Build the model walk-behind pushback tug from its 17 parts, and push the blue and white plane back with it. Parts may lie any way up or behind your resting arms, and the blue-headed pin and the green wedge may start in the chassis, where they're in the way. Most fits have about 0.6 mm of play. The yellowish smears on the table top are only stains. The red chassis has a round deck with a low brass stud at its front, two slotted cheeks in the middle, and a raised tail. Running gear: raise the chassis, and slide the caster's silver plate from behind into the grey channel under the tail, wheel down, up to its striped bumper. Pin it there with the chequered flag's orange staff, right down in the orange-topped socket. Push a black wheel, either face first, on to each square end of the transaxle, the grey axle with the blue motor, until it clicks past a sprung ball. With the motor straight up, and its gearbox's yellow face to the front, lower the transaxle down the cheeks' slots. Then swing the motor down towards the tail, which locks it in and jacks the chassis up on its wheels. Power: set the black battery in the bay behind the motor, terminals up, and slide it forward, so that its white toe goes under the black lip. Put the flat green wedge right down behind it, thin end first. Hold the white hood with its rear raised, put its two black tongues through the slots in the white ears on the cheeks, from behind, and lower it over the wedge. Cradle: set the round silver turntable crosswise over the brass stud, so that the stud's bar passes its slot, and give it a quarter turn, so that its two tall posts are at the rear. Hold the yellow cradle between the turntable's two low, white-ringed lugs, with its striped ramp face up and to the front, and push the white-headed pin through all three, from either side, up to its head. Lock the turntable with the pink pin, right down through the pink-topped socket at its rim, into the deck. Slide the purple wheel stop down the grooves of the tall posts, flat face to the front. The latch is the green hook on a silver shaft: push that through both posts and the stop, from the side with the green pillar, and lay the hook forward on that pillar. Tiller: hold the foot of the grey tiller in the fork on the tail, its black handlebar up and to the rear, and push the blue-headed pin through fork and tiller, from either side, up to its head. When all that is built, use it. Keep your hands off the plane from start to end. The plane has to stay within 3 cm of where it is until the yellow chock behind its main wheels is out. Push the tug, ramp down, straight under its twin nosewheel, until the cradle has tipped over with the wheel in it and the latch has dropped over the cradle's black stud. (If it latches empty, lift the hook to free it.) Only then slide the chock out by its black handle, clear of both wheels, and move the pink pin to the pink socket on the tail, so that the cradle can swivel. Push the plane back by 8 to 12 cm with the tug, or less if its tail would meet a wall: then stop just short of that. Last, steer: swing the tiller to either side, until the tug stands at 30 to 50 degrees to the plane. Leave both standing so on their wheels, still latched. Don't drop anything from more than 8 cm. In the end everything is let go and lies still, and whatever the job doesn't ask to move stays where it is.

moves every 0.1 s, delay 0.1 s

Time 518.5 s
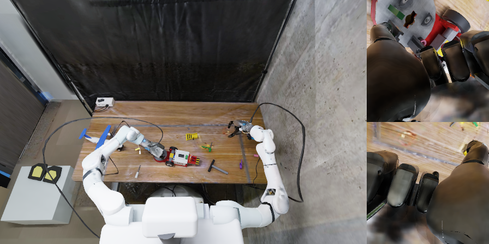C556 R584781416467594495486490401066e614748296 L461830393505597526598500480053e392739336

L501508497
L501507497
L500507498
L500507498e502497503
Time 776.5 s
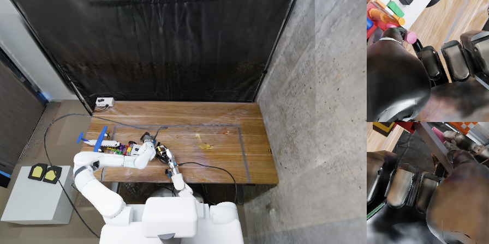C556 R456807392405489529472494404011e544794278 L441810401454589500500501600013e385726334

L500502500
hold
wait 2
L500501500500500500525
L500500500500500500525
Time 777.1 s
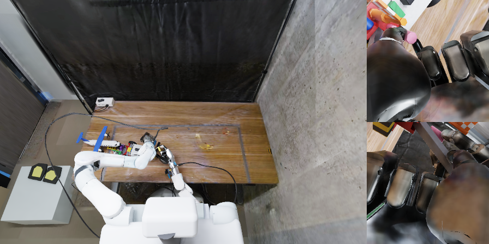C556 R456807392405489529472494404011e544794278 L441811401454589500501501600014e385725334

L500500500500500500518
hold
L499502499
hold
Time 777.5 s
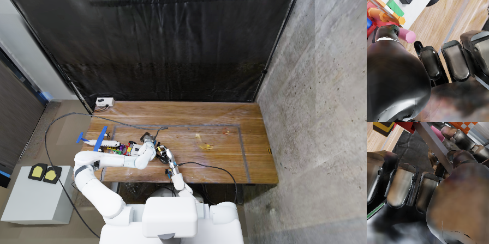C556 R456807392405489529472494404011e544794278 L441811401454589500501500600033e385725335

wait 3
L501498499
L503494499
L507488500
L510483501
L511472504499499498500
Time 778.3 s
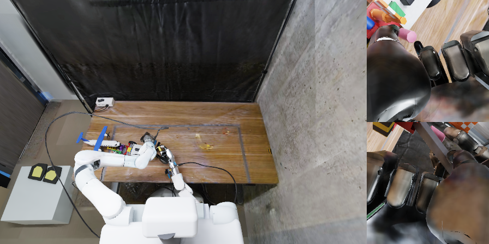C556 R456807392405489529472494404011e544794278 L442809401453588499500501600033e386724335

L511463506498497496500
L509468509500498497500
L499469512497496494500e493478496
L490470512492493490500e486477489
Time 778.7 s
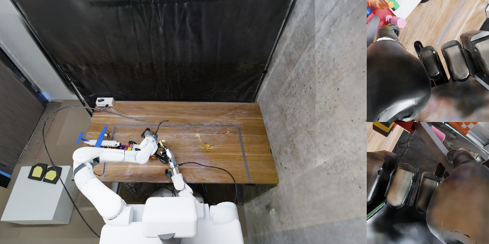C556 R456807392405489529472494404011e544794278 L445800401457590493497507600033e386718336

L489467520497494492500
R496500504500499500492 L486467522499495492500
R493500507500497500492 L482472516496496490500
R491499509500496500492 L477468520497495489500
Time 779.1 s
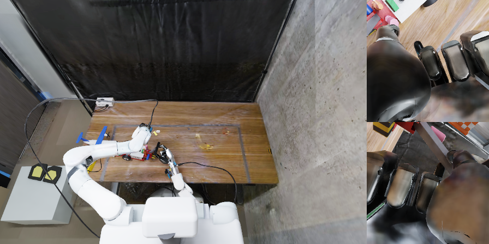C556 R455807393405489528473494404011e544793279 L441791405469593481491517598033e381713331

R492499510500497500492 L474468520499496489500
R493499511500497500492 L472470517500497489500
R493499511501497500492 L468470515500496489500
R496499509 L478479511501497493500
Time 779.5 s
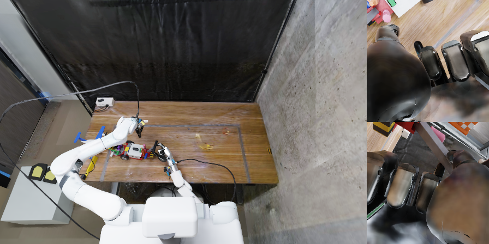C556 R452807395403488523478494403011e542793284 L431781410485596476490523597033e374710322

R494499508500499500492 L477480510503498493500
R492499507 L475480506502499491500
R490499506500498500492 L465476509503498490500
R493499504 L476482508502498494500
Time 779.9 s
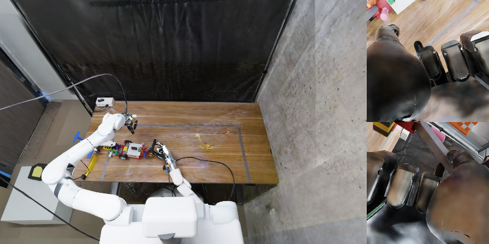C556 R449807397403488521480494402011e541792288 L422774412497597477491522597033e369709313

R493499504 L475484506503498493500
R491499504 L473482504504499491500
R488499504 L462479505505497490500
R492499503 L475485504504498494500
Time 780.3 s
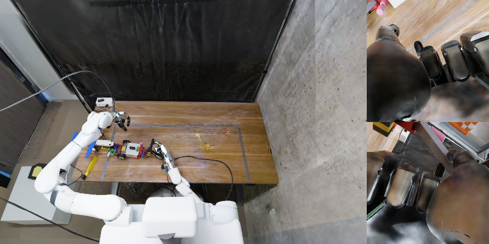C556 R446807398403488520481494402011e539792290 L412768413509598481492520598033e366709305

R493499503 L473490503505497494500
R491499503 L470490504502498492500
R493499502 L473494501504497494500
R492499502 L473494500506496494500
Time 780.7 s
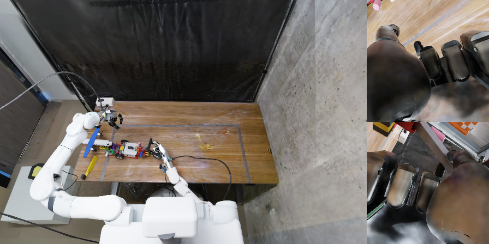C556 R443807399403488520481494402011e536791292 L402764414519597485491517598033e364709299

R495500502 L485496497506498495500e499472481
R494499503 L475500497507495493500e499474478
R494499503 L472503496507494492500e499481477
R493499503 L467507496506494492500e499487479
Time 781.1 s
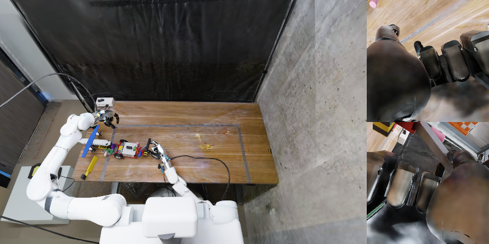C556 R440807399403488520481494402011e535790293 L397764415524596488490514598033e364705297

R494499502 L467509496505494492500e499492482
R495499502 L470509496504494493500e499496486
R496499502 L477507497502495496500
R497499502 L487502499501498498500
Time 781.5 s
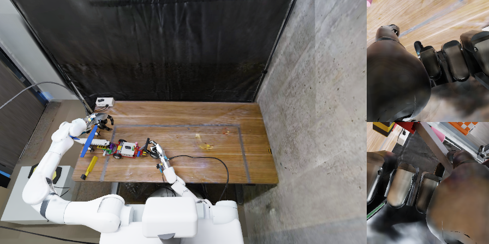C556 R438807399403488520481494402011e533790295 L388768413532594495485511598033e364703293

R496499502e502499507 L496498501
R494499502e501498508
R492499502
R492499503
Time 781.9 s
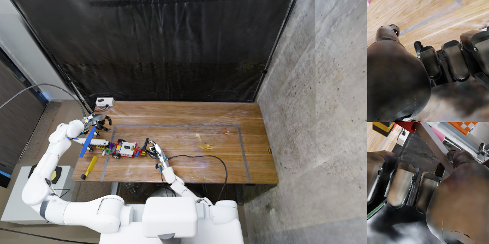C556 R436807400403488520481494402011e533789297 L386768413534594496484510598033e364703292

R493499503
R496499502
R499499501
hold
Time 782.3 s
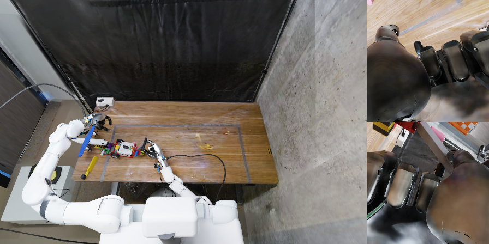C556 R434807400403488520481494402011e532788298 L386768413534594496484510598033e364703292

hold
hold
R501499508500498499492
R502499514500495499492
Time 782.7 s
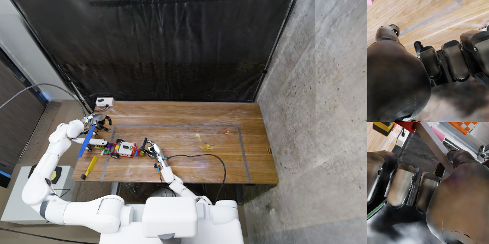C556 R434807400403488519482494402011e532788299 L386768413534594496484510598033e364703292

R502498520500494499492
R503498522500495498492
R501498522500495497492
R500497521500495496492
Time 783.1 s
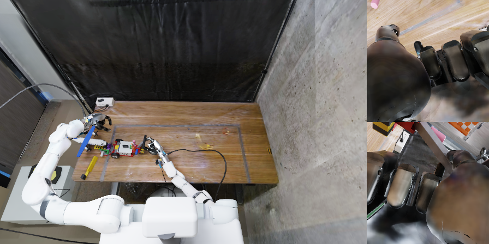C556 R433807405401490511490494401011e532785307 L386768413534594496484510598033e364703292

R499497521500496495492
R499497521500496495492
R498497520500496495492
R497496520500496494492
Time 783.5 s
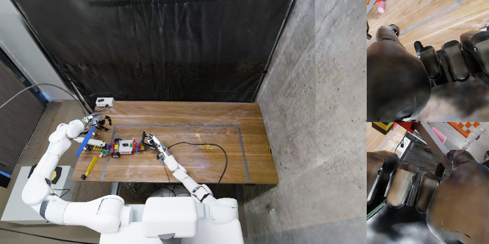C556 R431806412400497503497494400011e531782314 L386768413534594496484510598033e364703292

R498497514500497496492
R499497512501498496492e503492514
R497498512500498496492
R496497512501497495492
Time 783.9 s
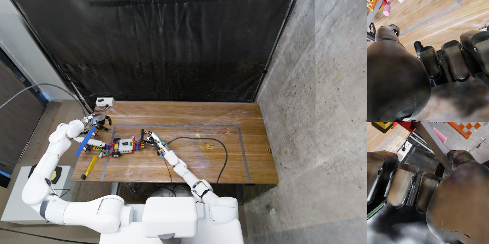C556 R430805416400502498501494400011e531779319 L386768413534594496484510598033e364703292

R498498508501499497492
R499498507500499497492
R497498507500499496492
R497498508500498496492
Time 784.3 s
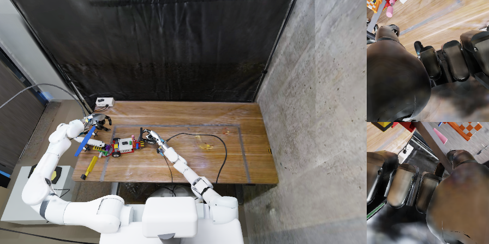C556 R428805418400508496504495400011e531777323 L386768413534594496484510598033e364703292

R497498508501498496492
R498498507500499497492
R499498504
R500499502
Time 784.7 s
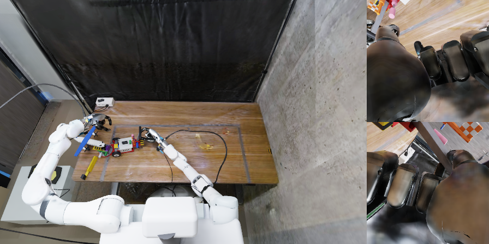C556 R426804420401512493506495400011e532775325 L386768413534594496484510598033e364703292

R501499501
R501499502
R501499502
R501499502
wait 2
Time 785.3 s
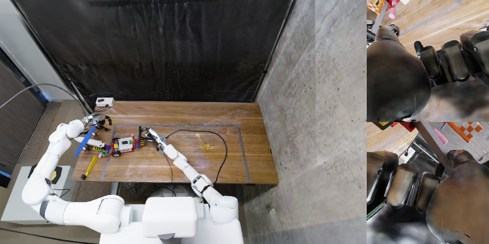C556 R426804420401513493506495400011e532775325 L386768413534594496484510598033e364703292

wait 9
R498499503501499498492
R496499506501499496492
R494498508501499495492
R494498507501498496492
R495499503501498497492
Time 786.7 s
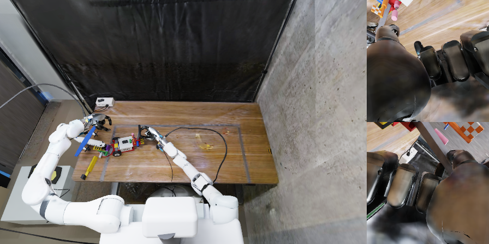C556 R425804423402517493507495400010e531773327 L386768413534594496484510598033e364703292

R495499504501499497492
R495499504501499497492
R495499505501499497492
R495499505501499497492
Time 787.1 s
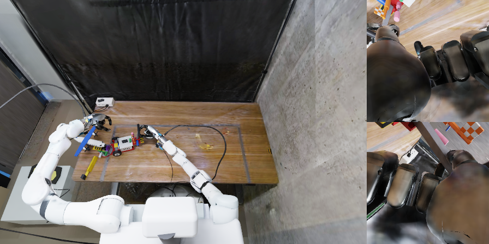C556 R424804425402520492508496400010e529770330 L386768413534594496484510598033e364703292

R495499505501498496492
R495499504501499496492
R497499502
hold
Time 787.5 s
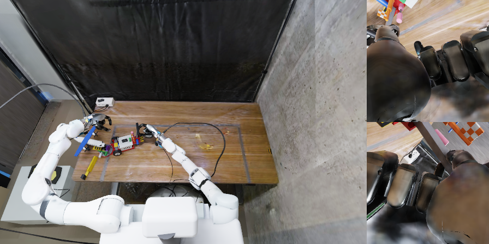C556 R422803427403524491508496400010e528767332 L386768413534594496484510598033e364703292

Re500497503
Re499497503
R498500499e498496503
Re498497502
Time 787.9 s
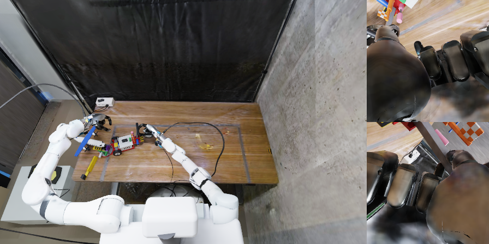C556 R422804427404525491508497400010e528767332 L386768413534594496484510598033e364703292

hold
hold
hold
hold
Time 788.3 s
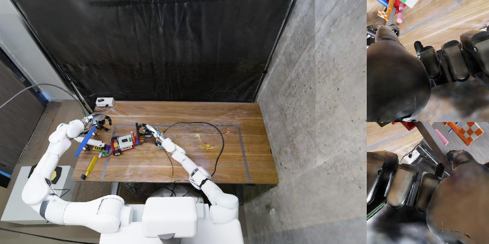C556 R422803427404525491509497400010e528767333 L386768413534594496484510598033e364703292

hold
hold
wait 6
R499500502
R498499505501500498493
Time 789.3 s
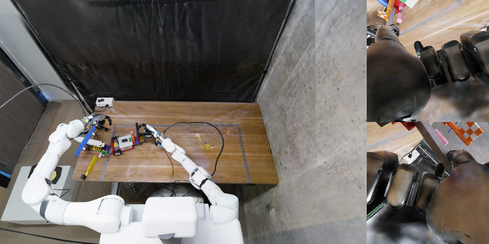C556 R422803427404525491509497400010e528766333 L386768413534594496484510598033e364703292

R497499506501500497493
R497499506501501497493
R496499507501501497493e497494504
R497499505
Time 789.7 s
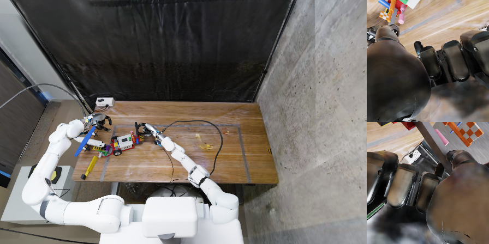C556 R421803429404528491508497400010e526764334 L386768413534594496484510598033e364703292

R498499503e499497502
R500499503e503502499
Re504504498
R501500502e505505498
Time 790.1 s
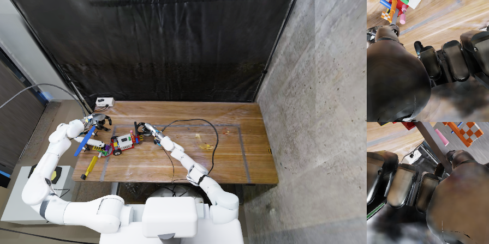C556 R420803429405529491508498400010e524761336 L386768413534594496484510598033e364703292

R501500502e506507497
R501500502e506508497
R501500502e507509496
R502500501e507509496
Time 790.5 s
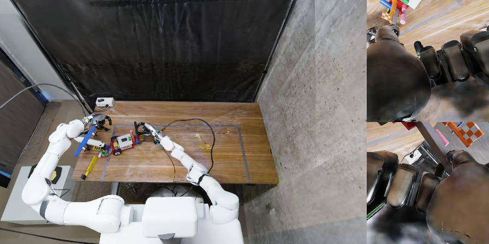C556 R420803429405529491508498400010e523760336 L386768413534594496484510598033e364703292

Re508510495
R503499502498502502493e505509495
Re503506497
hold
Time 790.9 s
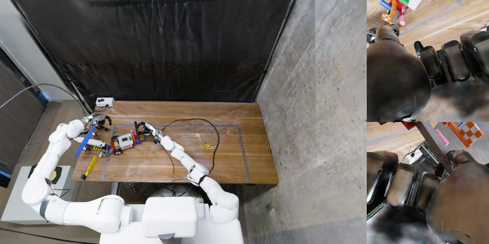C556 R420803430405530492508498400009e525762336 L386768413534594496484510598033e364703292

hold
hold
hold
hold
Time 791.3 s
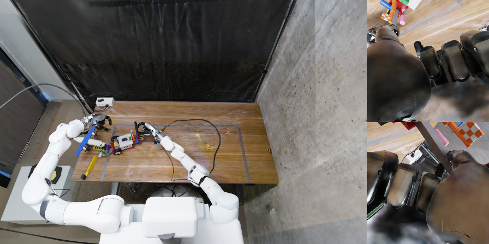C556 R420803430405530492508498400009e526763335 L386768413534594496484510598033e364703292

hold
hold
hold
R500500500500500500531
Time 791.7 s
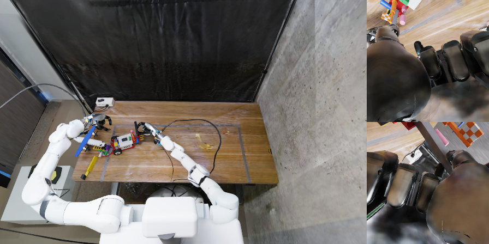C556 R420803430405530492508498400009e526763335 L386768413534594496484510598033e364703292

R500500500500500500531
R500500500500500500521
R500502500
R500502500
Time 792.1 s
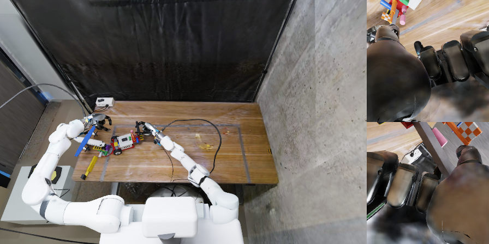C556 R420802430405529492508498400035e526763335 L386768413534594496484510598033e364703292

hold
hold
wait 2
R503500501
R507500501
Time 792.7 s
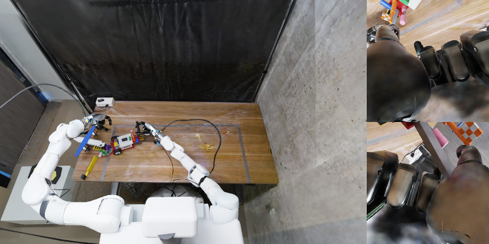C556 R420803430405529492508498400036e526763335 L386768413534594496484510598033e364703292

R513499502
R517499503
R519498504
R519498504
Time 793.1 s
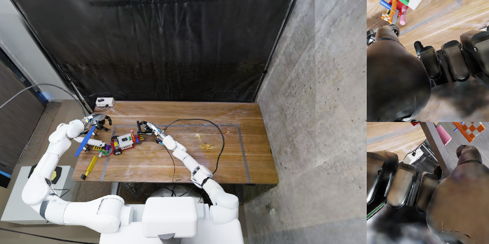C556 R425803431405530492508498400036e531766334 L386768413534594496484510598033e364703292

R519497504
R519498504
R519500504
R519500504
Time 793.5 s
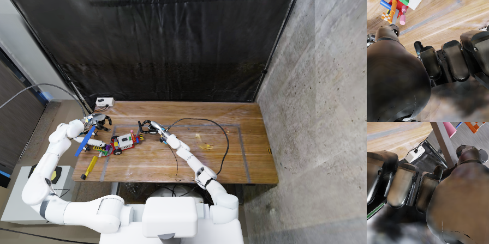C556 R431801432405530492508498400036e537769333 L386768413534594496484510598033e364703292

R518499504
R519499504
R521499504
R524499505
